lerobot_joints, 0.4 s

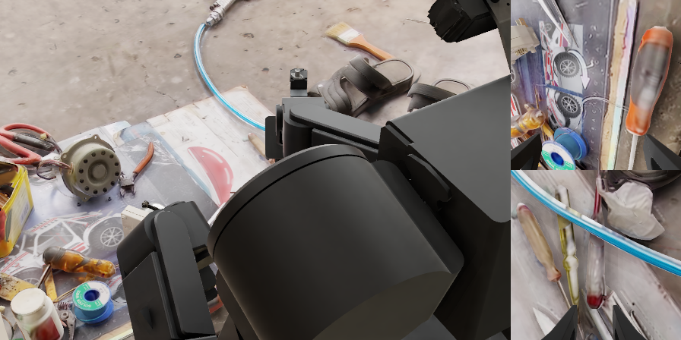R joints -36 -3 28 -48 -23 -52 46, 579 -146 46, 46 -26 -85, -49 -87 0, 25. L joints 14 -9 -13 92 -23 -68 -61, 424 153 69, 44 2 -90, -89 -11 -44, 73. Camera -296 421 945, 65 -37 -67, -49 -87 0
{"right_j1.pos": -36.2, "right_j2.pos": -3.4, "right_j3.pos": 27.6, "right_j4.pos": -48.0, "right_j5.pos": -23.1, "right_j6.pos": -51.6, "right_j7.pos": 46.1, "right_grip.pos": 25, "left_j1.pos": 14.2, "left_j2.pos": -8.6, "left_j3.pos": -13.0, "left_j4.pos": 92.5, "left_j5.pos": -23.1, "left_j6.pos": -67.8, "left_j7.pos": -60.6, "left_grip.pos": 73}

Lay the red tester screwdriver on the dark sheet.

{"right_j1.pos": -36.3, "right_j2.pos": -3.3, "right_j3.pos": 28.1, "right_j4.pos": -48.1, "right_j5.pos": -23.7, "right_j6.pos": -51.8, "right_j7.pos": 46.0, "right_grip.pos": 24, "left_j1.pos": 14.2, "left_j2.pos": -9.5, "left_j3.pos": -13.3, "left_j4.pos": 92.5, "left_j5.pos": -23.3, "left_j6.pos": -67.9, "left_j7.pos": -60.6, "left_grip.pos": 74}
